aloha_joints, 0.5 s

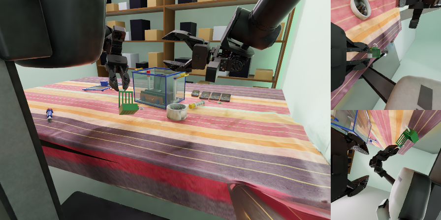R joints 85 -90 -47 -108 76 -26 -71, 255 -207 289, 5 99 9, -32 -7 94, 79. L joints 95 150 61 -105 49 0 -52, 175 -68 155, -68 -49 -54, -66 73 16, 17. Camera -361 -415 321, 88 28 -38, 31 -95 0
[1.664, 2.620, 1.073, -1.829, 0.849, -0.006, -0.900, 0.19, 1.477, -1.572, -0.824, -1.887, 1.330, -0.449, -1.244, 0.86]

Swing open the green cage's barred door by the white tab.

[1.545, 2.648, 1.078, -2.062, 0.630, 0.448, -0.765, 0.04, 1.477, -1.572, -0.824, -1.887, 1.330, -0.449, -1.244, 0.87]
